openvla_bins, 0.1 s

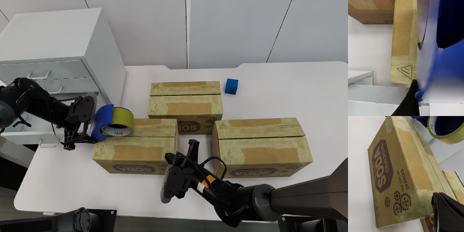R -12 117 548, -62 -29 73, 24 -95 -18, 0. L -244 47 590, 41 43 80, 5 87 -49, 58. Camera 705, -8 -53 -84

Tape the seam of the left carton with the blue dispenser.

129 130 131 127 129 128 0 129 130 131 128 128 127 42
